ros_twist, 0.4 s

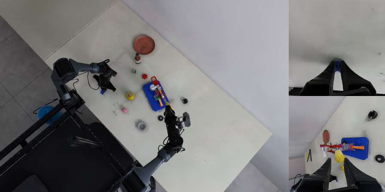R 357 -171 229, 52 66 -55, -19 -54 -82, 26. L 200 227 17, -28 -5 -96, 20 -98 -1, 13. Camera 105 -255 1337, 18 20 -96, 73 -68 0

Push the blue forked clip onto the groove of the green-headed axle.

right_twist: {linear: {x: 0.000, y: 0.000, z: 0.000}, angular: {x: 0.00, y: 0.00, z: 0.00}}
right_gripper: {position: 0.024}
left_twist: {linear: {x: -0.003, y: 0.001, z: 0.080}, angular: {x: 0.00, y: 0.00, z: 0.00}}
left_gripper: {position: 0.000}
